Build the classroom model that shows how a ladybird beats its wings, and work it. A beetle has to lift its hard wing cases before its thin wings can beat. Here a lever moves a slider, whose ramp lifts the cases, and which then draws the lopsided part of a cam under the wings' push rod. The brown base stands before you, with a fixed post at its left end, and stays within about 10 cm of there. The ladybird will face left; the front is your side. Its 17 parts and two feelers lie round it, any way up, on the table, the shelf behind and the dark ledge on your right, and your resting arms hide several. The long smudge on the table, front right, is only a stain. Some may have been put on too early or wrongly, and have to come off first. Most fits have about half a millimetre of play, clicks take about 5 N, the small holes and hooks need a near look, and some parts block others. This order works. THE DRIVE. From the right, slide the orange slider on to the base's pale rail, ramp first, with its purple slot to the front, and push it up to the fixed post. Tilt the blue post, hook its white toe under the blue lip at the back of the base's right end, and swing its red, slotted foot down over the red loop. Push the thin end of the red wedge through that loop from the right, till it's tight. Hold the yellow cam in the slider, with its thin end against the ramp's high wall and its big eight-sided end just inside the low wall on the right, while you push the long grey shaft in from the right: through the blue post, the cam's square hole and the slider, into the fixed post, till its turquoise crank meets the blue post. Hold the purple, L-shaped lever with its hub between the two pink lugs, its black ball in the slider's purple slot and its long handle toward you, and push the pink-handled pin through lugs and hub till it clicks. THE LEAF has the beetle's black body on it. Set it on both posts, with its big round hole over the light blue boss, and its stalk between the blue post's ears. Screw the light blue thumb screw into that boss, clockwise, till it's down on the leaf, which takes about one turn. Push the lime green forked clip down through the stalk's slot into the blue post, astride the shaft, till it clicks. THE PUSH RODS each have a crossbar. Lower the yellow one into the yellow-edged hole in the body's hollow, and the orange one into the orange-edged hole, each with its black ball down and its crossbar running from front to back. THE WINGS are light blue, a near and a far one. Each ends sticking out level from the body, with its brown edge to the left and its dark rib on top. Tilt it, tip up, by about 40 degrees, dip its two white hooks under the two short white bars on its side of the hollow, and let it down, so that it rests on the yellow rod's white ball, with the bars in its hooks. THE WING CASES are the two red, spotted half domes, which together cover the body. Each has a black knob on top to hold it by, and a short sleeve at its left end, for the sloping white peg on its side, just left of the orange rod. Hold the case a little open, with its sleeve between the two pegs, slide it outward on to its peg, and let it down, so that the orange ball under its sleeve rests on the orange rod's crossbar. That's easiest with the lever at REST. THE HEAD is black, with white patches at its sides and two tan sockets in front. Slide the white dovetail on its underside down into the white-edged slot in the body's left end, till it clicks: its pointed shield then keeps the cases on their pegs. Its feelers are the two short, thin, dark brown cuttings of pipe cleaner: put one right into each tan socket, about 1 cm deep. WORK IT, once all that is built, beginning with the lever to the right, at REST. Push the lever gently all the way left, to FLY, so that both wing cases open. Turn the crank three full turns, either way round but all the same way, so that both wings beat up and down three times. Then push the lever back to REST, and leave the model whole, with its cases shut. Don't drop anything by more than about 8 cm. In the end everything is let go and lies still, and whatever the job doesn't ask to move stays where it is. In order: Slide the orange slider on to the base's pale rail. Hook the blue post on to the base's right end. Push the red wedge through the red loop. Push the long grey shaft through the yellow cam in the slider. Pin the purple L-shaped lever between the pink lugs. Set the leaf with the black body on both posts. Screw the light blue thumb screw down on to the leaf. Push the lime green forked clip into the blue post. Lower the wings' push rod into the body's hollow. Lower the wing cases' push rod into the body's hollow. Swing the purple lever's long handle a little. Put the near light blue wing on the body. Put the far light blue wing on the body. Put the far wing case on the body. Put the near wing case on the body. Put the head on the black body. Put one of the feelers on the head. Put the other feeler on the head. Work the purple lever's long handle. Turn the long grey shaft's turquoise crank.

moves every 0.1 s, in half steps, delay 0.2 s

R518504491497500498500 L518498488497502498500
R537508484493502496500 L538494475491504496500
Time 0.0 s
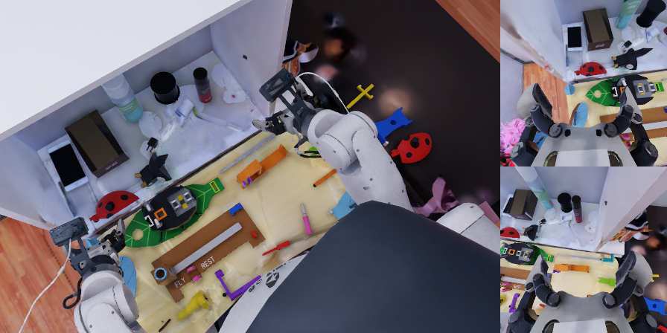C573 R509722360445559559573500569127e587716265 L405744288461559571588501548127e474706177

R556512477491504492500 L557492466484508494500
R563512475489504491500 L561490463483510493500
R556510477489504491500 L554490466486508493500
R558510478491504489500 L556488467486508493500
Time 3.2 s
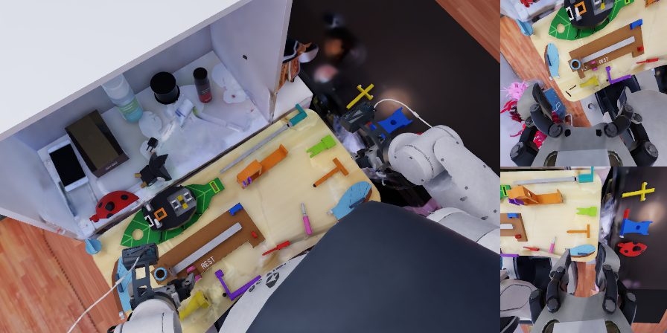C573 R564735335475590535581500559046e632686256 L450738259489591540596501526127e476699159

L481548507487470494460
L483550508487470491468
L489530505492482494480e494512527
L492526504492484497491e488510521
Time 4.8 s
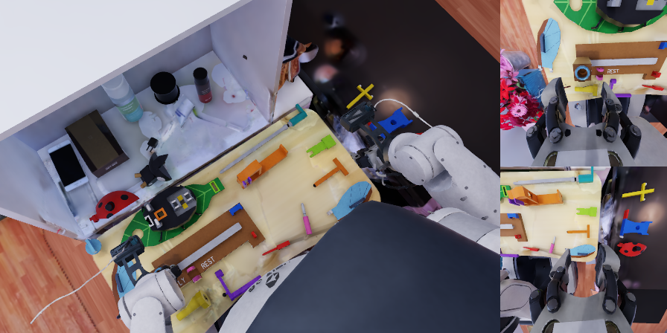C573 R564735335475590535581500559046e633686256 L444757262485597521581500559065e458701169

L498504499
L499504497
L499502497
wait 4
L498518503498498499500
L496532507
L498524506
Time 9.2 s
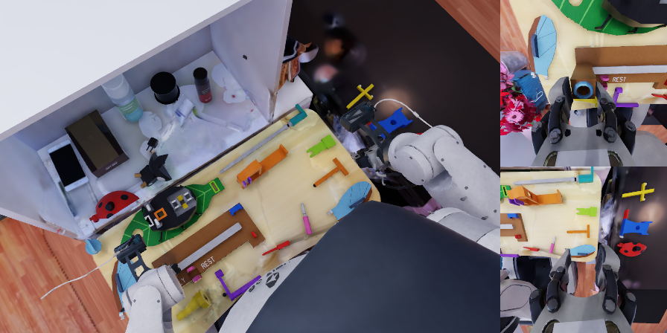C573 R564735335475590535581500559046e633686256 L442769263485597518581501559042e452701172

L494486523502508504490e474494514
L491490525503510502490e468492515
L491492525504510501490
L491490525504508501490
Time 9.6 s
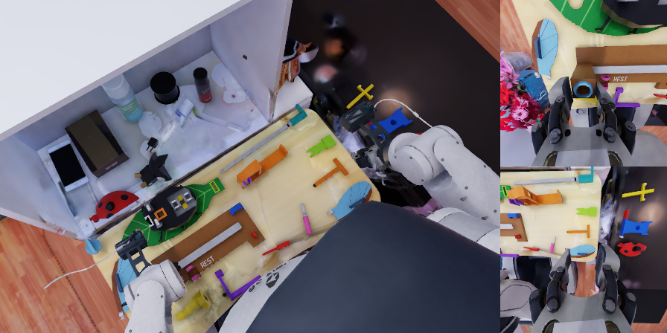C573 R564735335475590535581500559046e633686256 L441768265483597517582505557042e449700175

L495490518
L494494516503504499490e478492507
L492500516504504498490e477490506
L494496516506504499490
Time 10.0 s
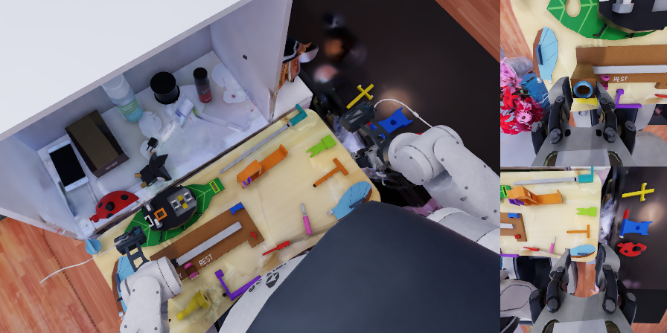C573 R564735335475590535581500559046e633686256 L440768267484597518584504554042e447700176

L497498512506504499490
L495502511506502499490
L496502509
L497502508e490496501
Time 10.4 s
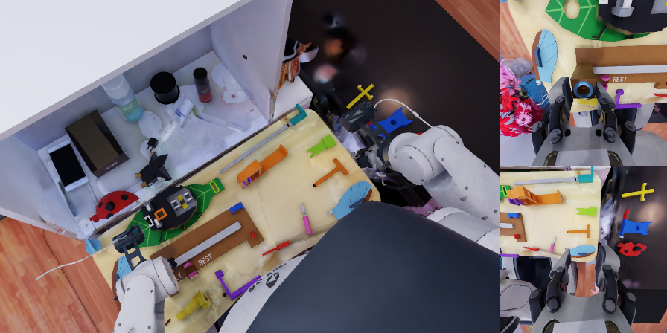C573 R564735335475590535581500559046e633686256 L439768268486597519585502553042e444698176

L497502508e490496501
L497502508
L497502508
L497502508
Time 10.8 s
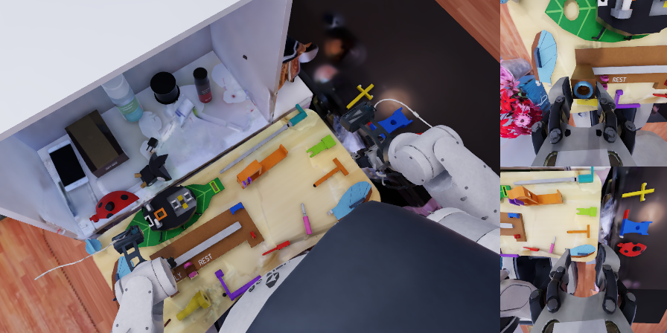C573 R564735335475590535581500559046e633686256 L439768268487597520585501553042e443698176

L497502508
L497502508
L497502508
L497502508
L497502508
L497502508
L497502508
L498502503
L500500500500500500490
L500500500500500500519
L499500502500500500519
L498500503500500500517
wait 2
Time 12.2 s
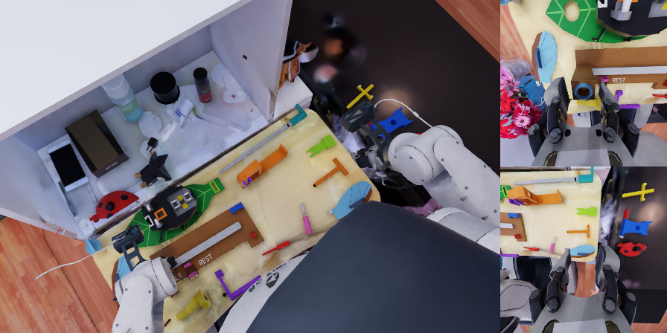C573 R564735335475590535581500559046e633686256 L439768268486597520585501553058e443698176

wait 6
R500506514498492506500 L503480495
R498512528496482514500 L506462492
R500516536497478515500 L496442488505500503500
R498514532499476516500e512484525 L487432484507498504500
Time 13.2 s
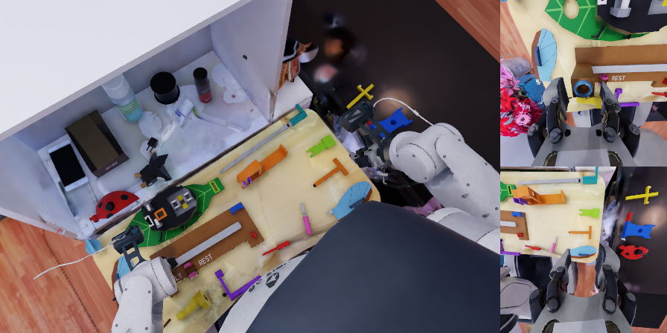C573 R562736336470590532578504563046e633686257 L440766267487597519585501553060e442697176

R498510521499484512500e514482522 L486448486507498504500e471472476
R502512516500486507500 L463470487507498504500e471470471
R493512514499480509500 L440486482508498506500
R491512518498480511500 L425488479509496508500
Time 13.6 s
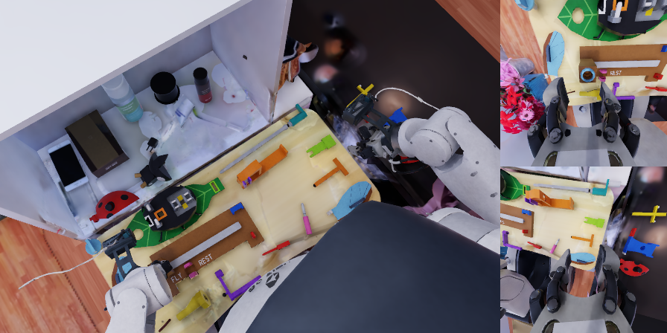C573 R561738341456586526566512574046e634684261 L438756265485596523584500554060e438693171

R496508514500488507500 L452492482504496505500
R493508510501488506500 L451498487503496502500
R486508510500482507500 L440502486505498503500
R484510513502478508500 L421504478506496506500e486472474
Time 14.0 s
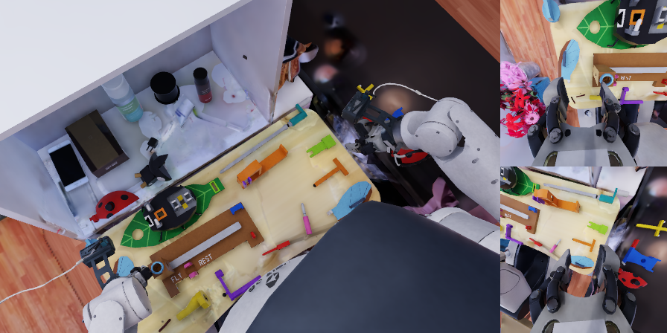C573 R559739343448583520556516581046e634684265 L427754262482595527583500555060e435688165

R492508512501486506500 L449504483e489480483
R489508509499486504500 L447504482502496504500
R482508509501478506500 L439504483505498503500
R481510511503476507500 L424504480504496505500
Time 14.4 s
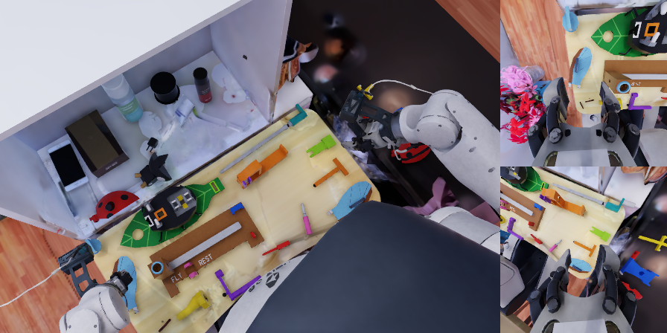C573 R556741345442580513544517588046e634683271 L415754260480593530583500556060e434685161

R475514512504474508506 L430500479504496505500
R467516514504468508506 L436498481504496505500
R462516513507464504505 L461500486
R462516513508464503500 L486500493
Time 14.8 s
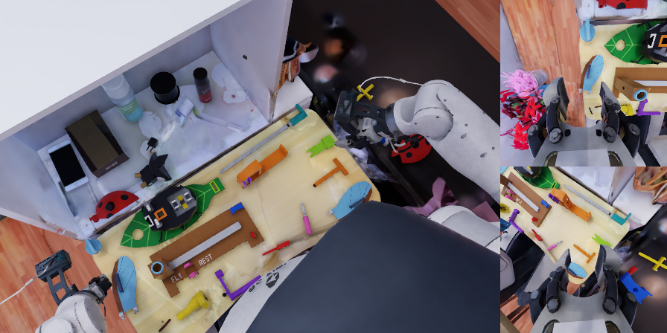C573 R551742347436576503525517595049e633683279 L403754257477591533582500557060e433682159

R457516507507464500500
R454516508508464498500e474484574
R451514505510462499500e468488570
R455516503511464495500
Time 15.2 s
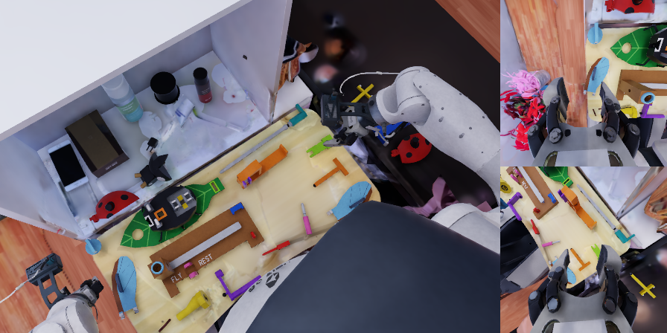C573 R542745348435575490499512599051e629682292 L400754256476591533581500558060e433681158

R447516500512466493500
R441514499513466492500
R444516494513466487500e454468573
R444518494514466486500e448476566
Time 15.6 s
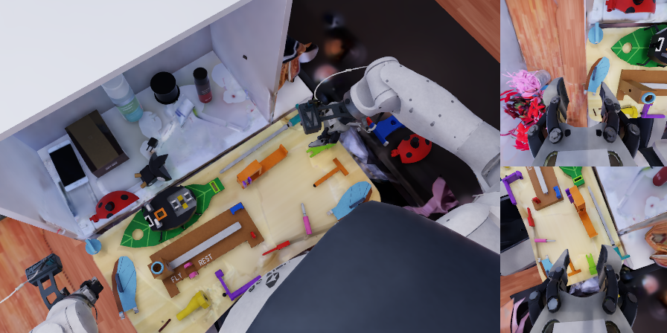C573 R532749348442579481474504596051e621681305 L399754255476591533581500558060e433681158

R442518490514468483500
R435518485515470481500
R432518479516472480500
R435520475517474478500
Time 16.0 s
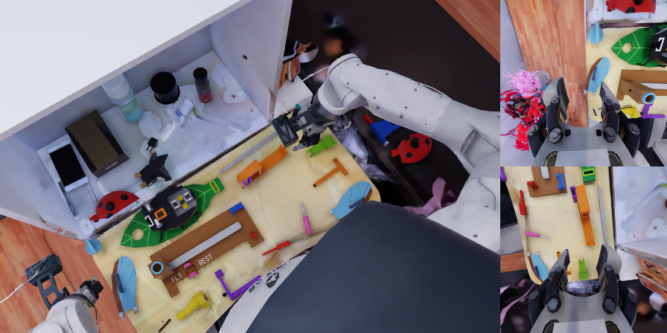C573 R521753346456587477453500588051e611678316 L399754255476591533581501558060e433681158

R456510483509486487500e449498526
R463510483507492490500e457490524
R472514488510492485500
R462514477506492487500
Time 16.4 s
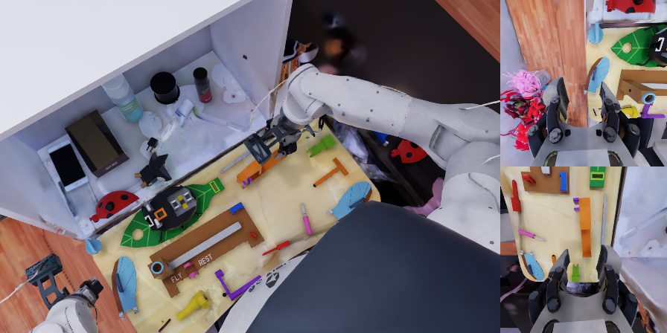C573 R510756342470593480441499581051e598681322 L399754255476591533581501558060e433681158

R468510483506494492500
R484506494503496495500
R491510496e485486512
R494516498e488484511
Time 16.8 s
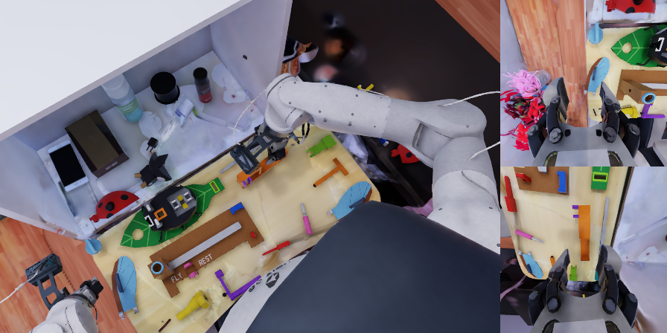C573 R505758339478596483438500578051e591681324 L399754255476591533581501558060e433681158

R497518501
R497516498
R493514496501500498500
R496516495
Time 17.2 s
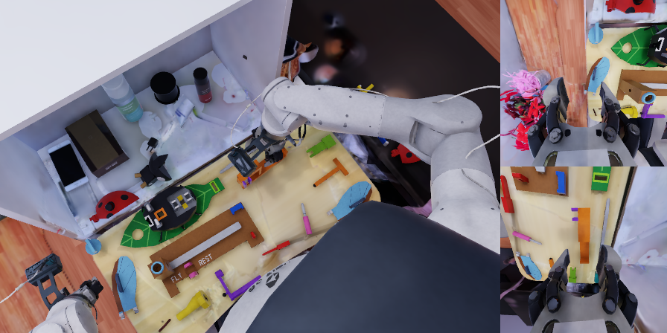C573 R504761339479596483437500578051e589680326 L399754255476591533581501558060e433681158

R495516497e489488509
R497510498e492486509
hold
hold
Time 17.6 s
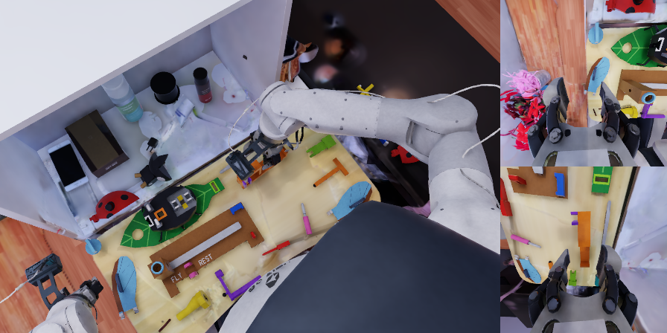C573 R503764337479596483437500578051e587680326 L399754255476591533581501558060e433681158

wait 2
R495516497
R493528496
R496526492
R499522494
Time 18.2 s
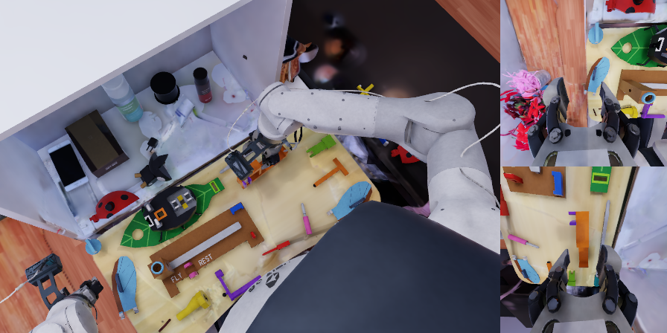C573 R502765338480597484437499578051e586680326 L399754255476591533581500558060e433681158

R496522495e487494506
R496522495e486490507
R500516500
R499512502
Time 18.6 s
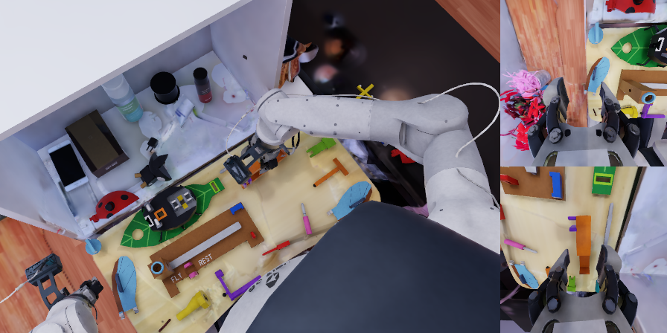C573 R501770336479596483437500578051e584680326 L399754255476591533581500558060e433681158

R498512499
R498514496
R498516496e489494505
R498510496e491490506
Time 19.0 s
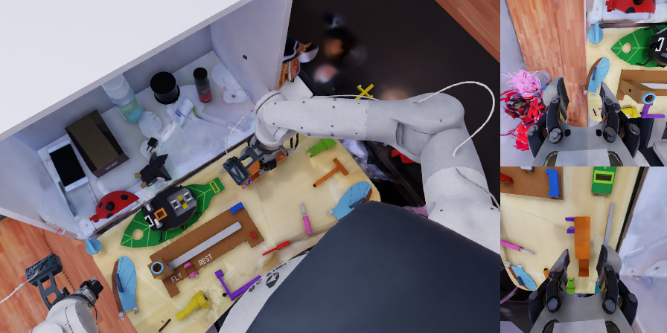C573 R500772337480597484437500578051e583680327 L399754255476591533581500558060e433681158

hold
R500500500500500500460
R500500500500500500460
R498500499500500500461
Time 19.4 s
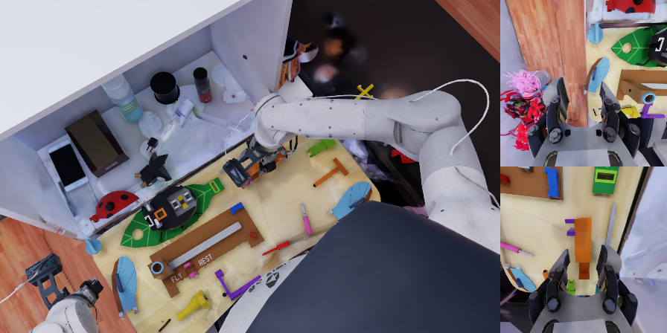C573 R500774336480597484437500578046e582679327 L399754255476591533581500558060e433681158

R500500500500500500473
R500500500500500500473
R500500500500500500473
hold
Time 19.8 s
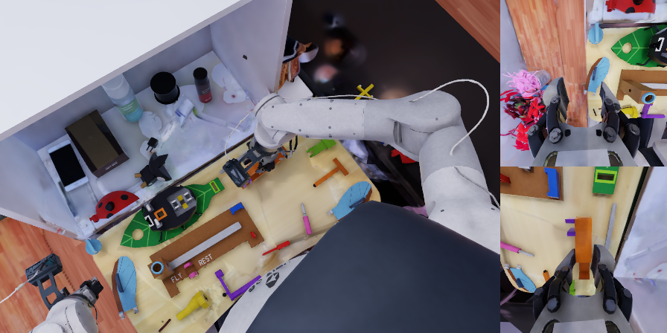C573 R500774336480597484437500578028e582679327 L399754255476591533581500558060e433681158

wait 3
R500484500
R500468500
R500442493
R500426486500504500490
R500438461
R502456443502504501490
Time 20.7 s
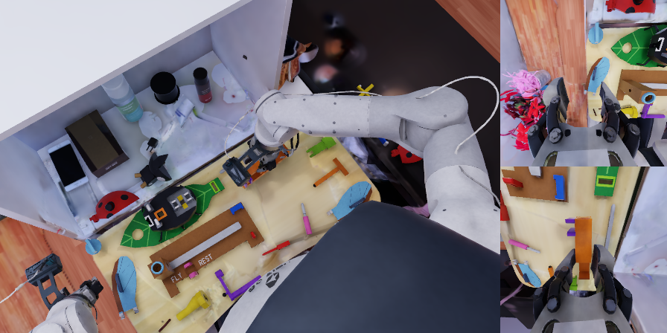C573 R501767334481597483438501578028e584677328 L399754255476591533581500558060e433681158

R508468431500504500490
R509480429500504500490
R510492425
R510498420498502499490
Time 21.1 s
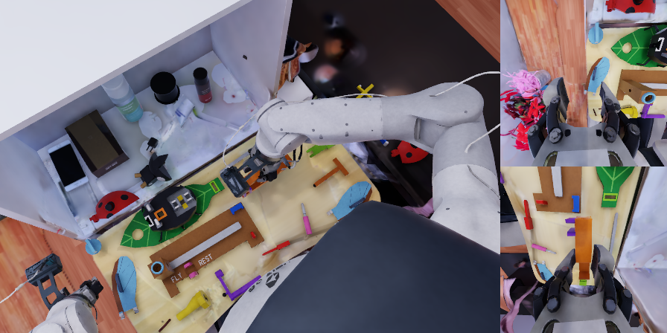C573 R501758324480597485442500581028e589674329 L399754255476591533581500558060e433681158

R508498452
R506514466500502500490
R506528470500506500490
R508532460
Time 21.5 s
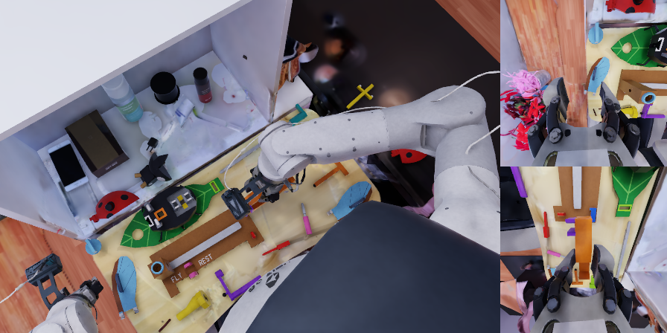C573 R502758312480597485444501583028e590676327 L399754255476591533581500558060e433681158

R504526469498502499490
R502514479
R501514488
R498516496
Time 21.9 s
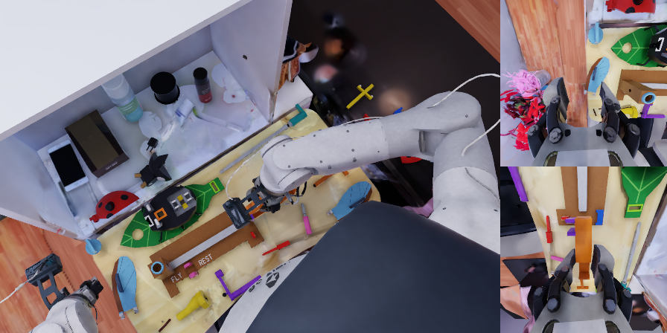C573 R503763307480597486446501584028e590678326 L399754255476591533581500558060e433681158

R499518497
R500516500
R501516498
R501516498
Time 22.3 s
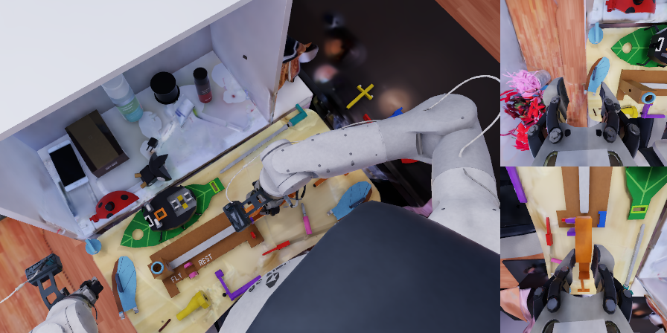C573 R503766306480597485446501584028e589680326 L399754255476591533581500558060e433681158

R501514498
R500508500
hold
hold
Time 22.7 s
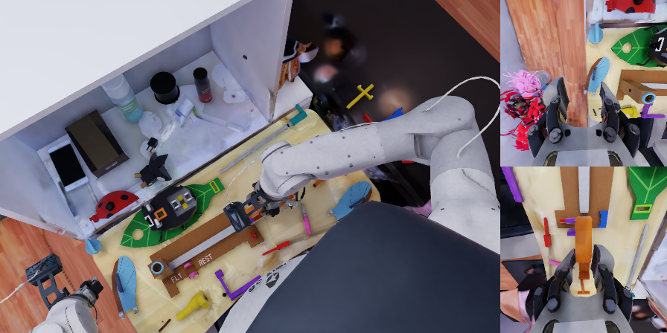C573 R503769306480597485446501584028e589680325 L399754255476591533581500558060e433681158

hold
R498506496
R493512496
R490508493
R488502492
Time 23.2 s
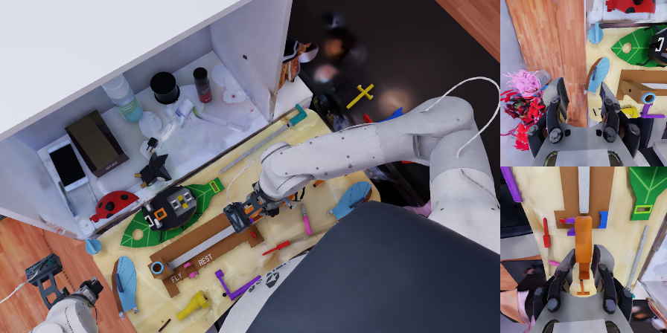C573 R503770306480597485446501584028e588681325 L399754255476591533581500558060e433681158

R488500492
R488502492
R493500493
R493500493
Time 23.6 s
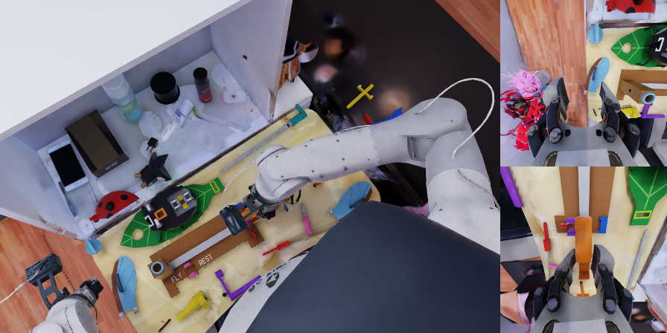C573 R501770305480597486446501584028e586682325 L399754255476591533581500558060e433681158

R491500492
R491500492
R498500496
hold
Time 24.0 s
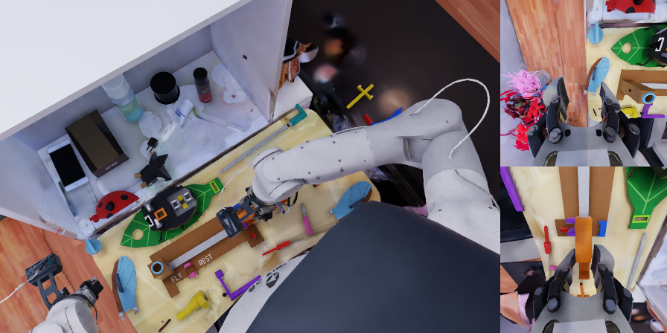C573 R499770303480597486446501584028e584683325 L399754255476591533581500558060e433681158

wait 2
R483500486
R463500476
R445500463
R442500461
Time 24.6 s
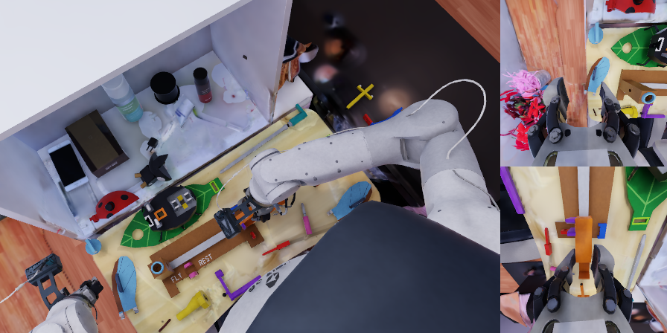C573 R497770302480597486446501584028e582684325 L399754255476591533581500558060e433681158

R437500461
R439500462
R439500462
R441500463e444524472
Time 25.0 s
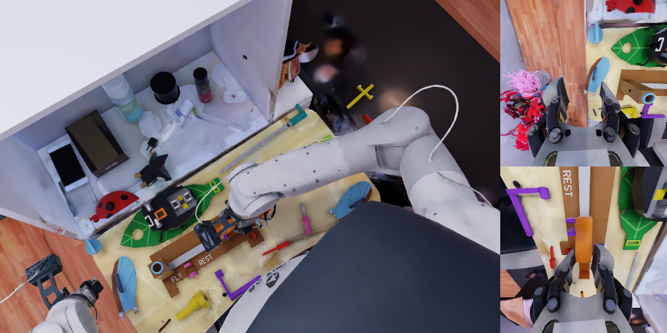C573 R485770294480597485446501584028e570688322 L399754255476591533581500558060e433681158

R442500464e447522472
R451500469
R462500477
R469500482
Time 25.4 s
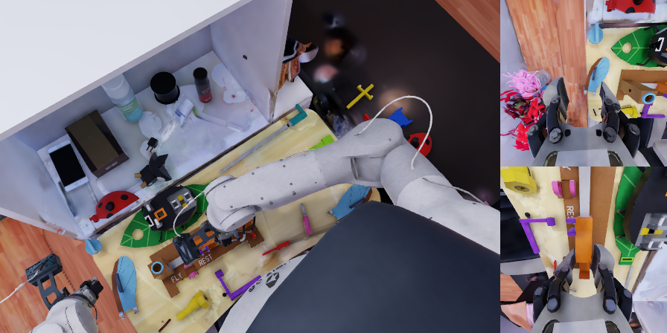C573 R473770287480597485446501584028e559691318 L399754255476591533581500558060e433681158

R474500485
R479500488
R482500491
R487500491
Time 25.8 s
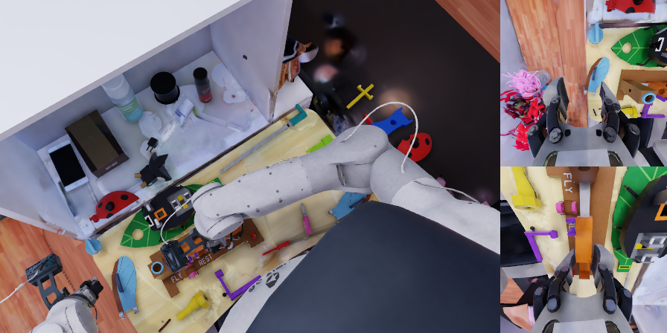C573 R467770283480597485446501584028e553692315 L399754255476591533581500558060e433681158

R492500494
R492500494
R490500493
R488500492
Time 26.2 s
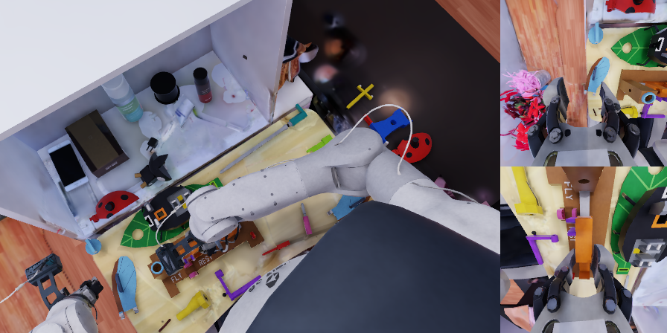C573 R465770282480597485446501584028e551692314 L399754255476591533581500558060e433681158

R490500493
R495500497
hold
hold
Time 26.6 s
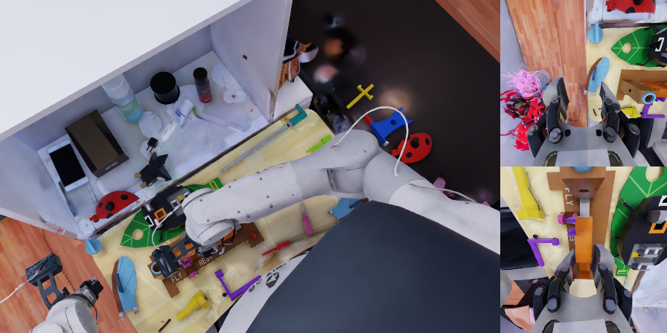C573 R463770281480597485446501584028e549693313 L399754255476591533581500558060e433681158

hold
R500500500502500501514
R500500500502500501514
R500500500500498500513
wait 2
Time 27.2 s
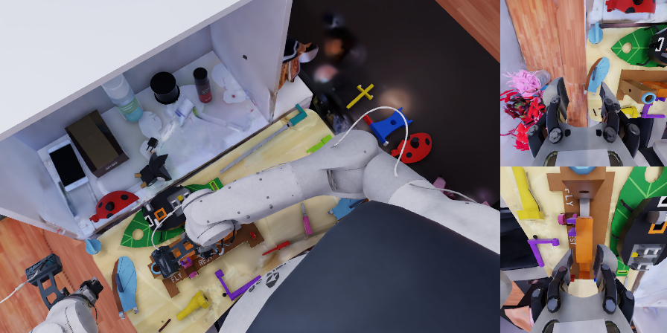C573 R463770281479597486446501584040e549693313 L399754255476591533581500558060e433681158

hold
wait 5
R503482502
R507466504
R504454505499500497500
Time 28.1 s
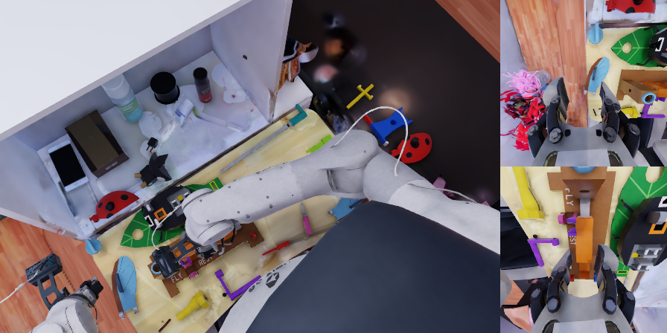C573 R463770281480597485445501584041e549692313 L399754255476591533581500558060e433681158

R502452504500500493500
R496462499498496482500
R488474492496492471500e425458490
R490484501499492466500e415450484
